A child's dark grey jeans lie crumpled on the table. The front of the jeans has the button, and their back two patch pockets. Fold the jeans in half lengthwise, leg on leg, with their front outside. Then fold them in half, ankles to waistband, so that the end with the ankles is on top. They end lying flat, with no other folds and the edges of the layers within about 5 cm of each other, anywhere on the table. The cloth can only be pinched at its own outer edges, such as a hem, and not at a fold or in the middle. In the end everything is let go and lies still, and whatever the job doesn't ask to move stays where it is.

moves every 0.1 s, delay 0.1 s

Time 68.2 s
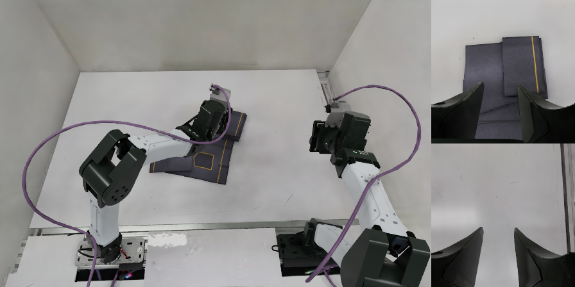C560 R592683357502560580600497499039 L510688385530545584594503465040

R491492503504494501500 L534507514506497495500
R492492503504495501500 L524499512506496495500
R494493503503496501500 L519496511506496495500
R497493503503498500500 L516495510505496495500
R499495503 L516495510505496495500
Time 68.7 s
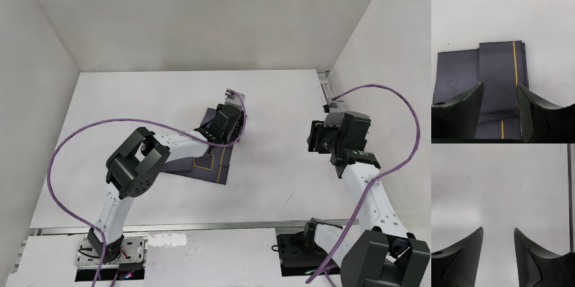C560 R589682357498559581600499504039 L522696389530543585593503465040

R500496503 L515498508504497496500
R501496502 L513498506504497496500
R502497502 L511497505504497497500
R502498502 L510496505504497496500
R502499501 L510495505504497496500
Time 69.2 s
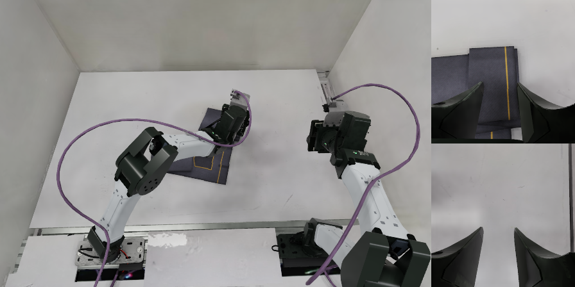C560 R589681358497557582600498505039 L527698391531543585594503465040

L510495505504497496500
L509494505504497496500
L506493504504497497500
L504492503503496497500
L503491503503496497500
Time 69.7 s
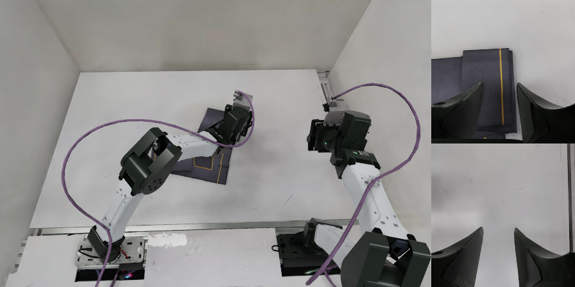C560 R589681358497557582600498505039 L529699391531542585594503465040

L502492503503497497500
L501495502503497497500
L501497501502498498500
L501497501502498498500
hold
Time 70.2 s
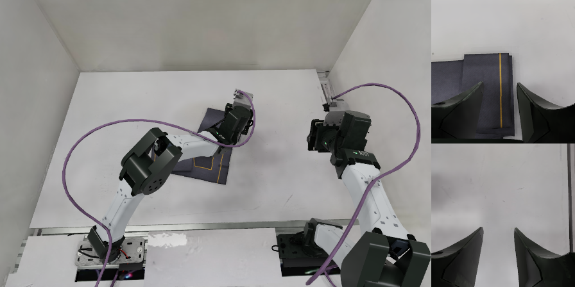C560 R589681358497557582600498505039 L530697392530540587594502467040

hold
hold
hold
L499502500
L499502499
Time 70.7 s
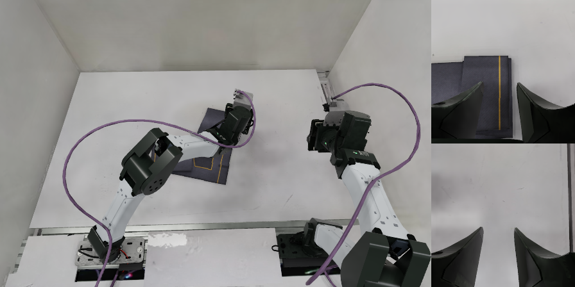C560 R589681358497557582600498505039 L530697392529538588595501468040

L499502499
L504513499
L508522499499499501500
L509524499
L509522499
L507511501
L506501504503499497500
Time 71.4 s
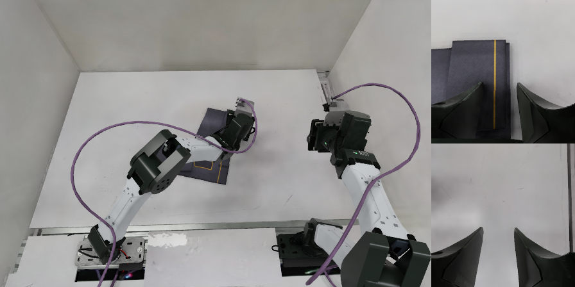C560 R589681358497557582600498505039 L531708391528542586595503468040

L505496505503498496500
L504499504502499497500
L504502503
L503505502
L503508501
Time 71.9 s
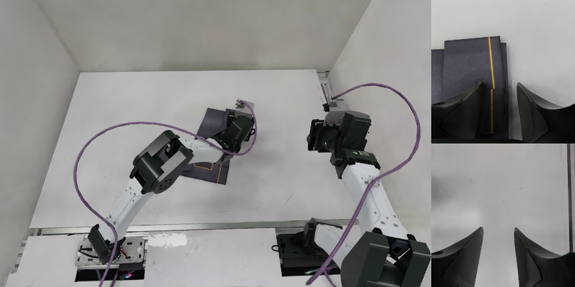C560 R589681358497557582600498505039 L532708392528539588595502469040

L502511500
L501512499
L500513498
L499513497498500502500
L499512497497500503500
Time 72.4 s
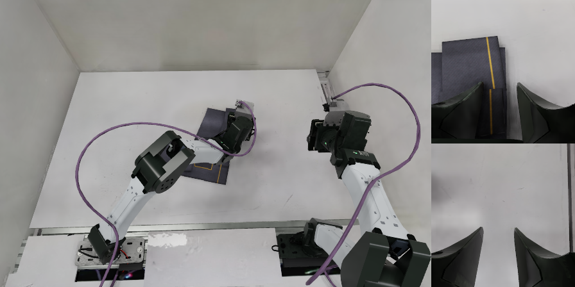C560 R589681358497557582600498505039 L533708393528536589595500470040

L499513496497500503500
L499513496497501503500
L499513496497501503500
L499513496497501503500
L498512496496501503500
L498512496496501503500
L497512496496501503500
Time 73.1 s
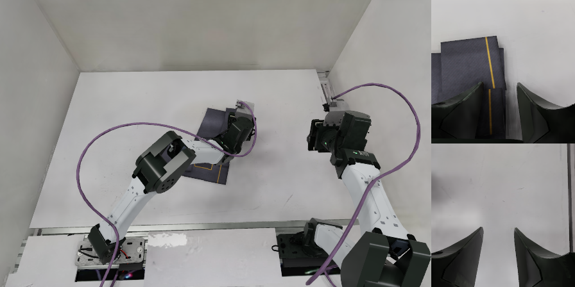C560 R589681358497557582600498505039 L533708393528535589595499470040

L497511497497501503500
L497511497497500503500
L497511497497500503500
L497510497497500503500
L497510497498500502500
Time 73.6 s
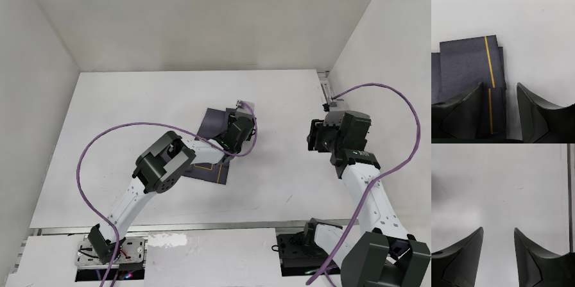C560 R589681358497557582600498505039 L533708393528536589595500470040

L497510497498500502500
L497510497
L497509497
L497509497
L497508497
L497508498
L497508498
L497508498
L497508498
L498508498
L497508498
L497507498
L497508498
L497508498
L497506498498500502460
L498504498498500502460
L498504497498501501474
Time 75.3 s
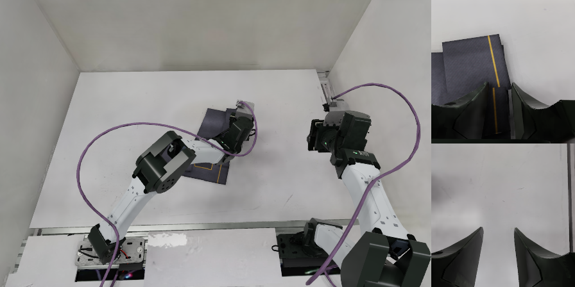C560 R589681358497557582600498505039 L533709393527536589596500471019

L499502498499501501490
L499502498499501501490
L499502498499501501490
L497482499
L494462500500501502490
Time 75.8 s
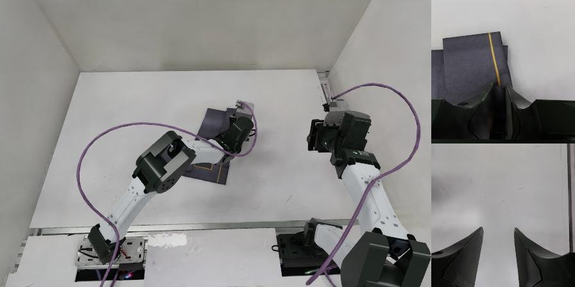C560 R589681358497557582600498505039 L533709393527537589596500471011

L490442502500501504490
L488421505502501504490
L492422507505501501490
L498423513509500497490
L504423518513500492490
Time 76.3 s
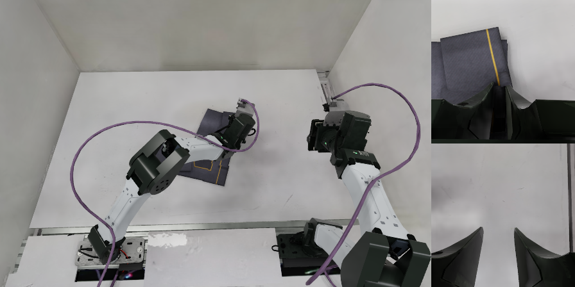C560 R589681358497557582600498505039 L529710388524550583594508468011

L508422521515499490490
L509422521515499489490
L509422522516499488490
L510423521516499488490
L510427519515499487490
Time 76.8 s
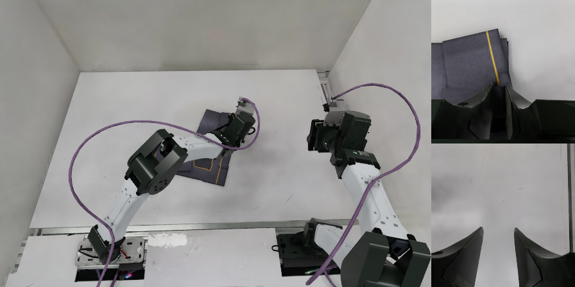C560 R589681358497557582600498505039 L528708388523552582594511467011

L505415518514499491490
L498412515512500496490
L487414513509500502490
L476424510506499508490
L467438507503499512490
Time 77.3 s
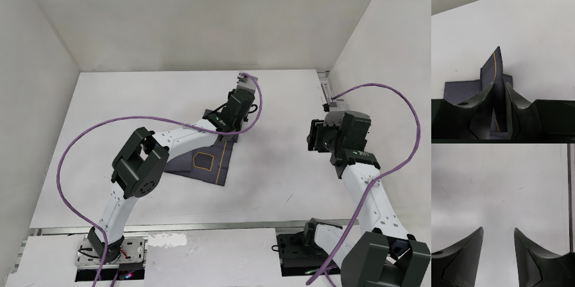C560 R589681358497557582600498505039 L528675395527537589594508468011

L462449505501499516490
L458457503500499517490
L456458503500500518490
L453461503499500515490
L451463504499501512490
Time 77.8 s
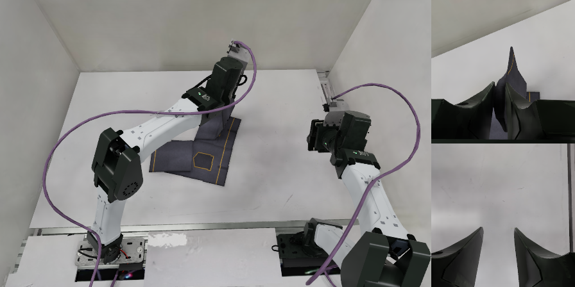C560 R589681358497557582600498505039 L516652398521535591593522471011

L453476504497502504490
L457487504496503498490
L464502503493503489490
L470517502491504483490
L475529501488505477490
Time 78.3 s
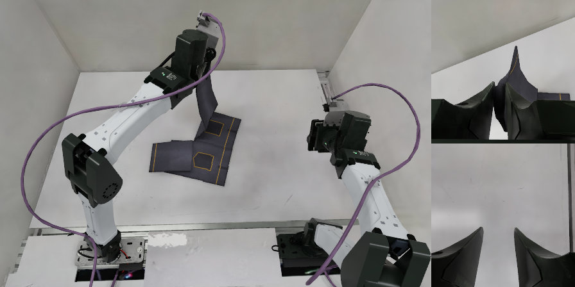C560 R589681358497557582600498505039 L492635402517533593593525474011

L479532503487505473490
L481527505489505470490
L483522506491505468490
L482522506492505466490
L481523507492505466490
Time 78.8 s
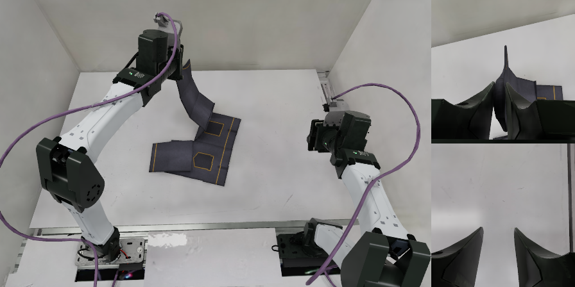C560 R589681358497557582600498505039 L475643404525540588596497474011

L481524508492505466490
L481525509492505466490
L493520505495506474490
L493520505495506474490
L491523506495506474490
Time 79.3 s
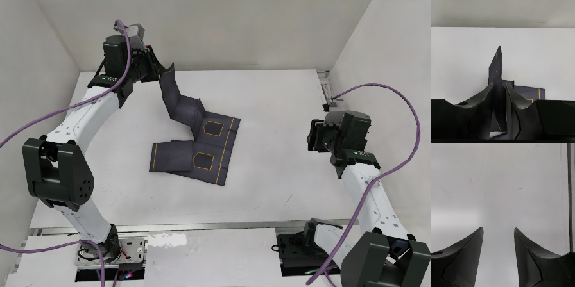C560 R589681358497557582600498505039 L460649407536537586591464478011

L494523505495506478490
L486532508494505478490
L485539510493505479490
L488547509492505480490
L483556510490505481490
